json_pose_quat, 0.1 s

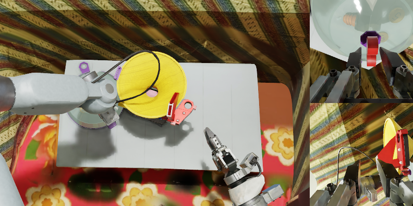R 336 -132 265, 83 55 2, -2 6 -100, 25. L 478 230 86, 30 23 -93, -62 78 -1, 26. Camera 117 -5 1316, 27 2 -96, 7 -100 0
{"right": {"position": [0.336, -0.132, 0.265], "rotation": [0.639, -0.606, 0.350, -0.320], "gripper": 0.025}, "left": {"position": [0.478, 0.230, 0.086], "rotation": [0.182, -0.322, 0.927, 0.060], "gripper": 0.026}}

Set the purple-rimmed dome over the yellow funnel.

{"right": {"position": [0.336, -0.132, 0.264], "rotation": [0.639, -0.605, 0.350, -0.320], "gripper": 0.024}, "left": {"position": [0.479, 0.232, 0.082], "rotation": [0.181, -0.323, 0.927, 0.061]}}
